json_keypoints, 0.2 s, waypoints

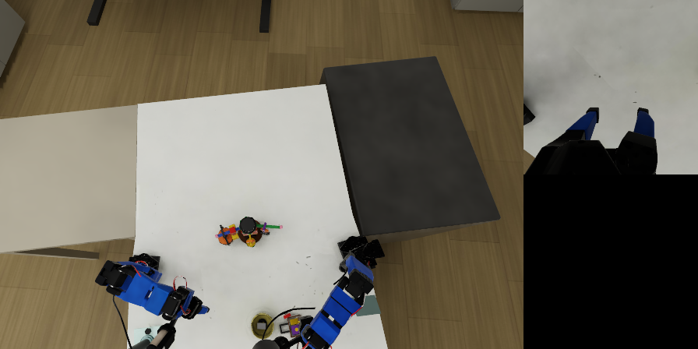R -180 -138 56, -1 2 -100, 99 13 -1, 13. L -85 148 93, -2 -3 -100, -58 -82 4, 45. Camera -25 -43 894, 33 -1 -94, -8 -100 -1
{"right": {"points": [-179.3, -139.6, 175.7, -196.6, -139.7, 55.8, -163.9, -135.5, 55.6]}, "left": {"points": [-82.1, 151.3, 213.1, -103.4, 121.1, 94.4, -66.1, 174.0, 91.9]}}

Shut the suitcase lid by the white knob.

{"right": {"points": [-177.1, -123.8, 171.8, -192.6, -122.6, 52.0, -165.0, -119.2, 51.7]}, "left": {"points": [-82.0, 151.3, 212.9, -103.4, 120.8, 94.3, -65.7, 174.3, 91.8]}}
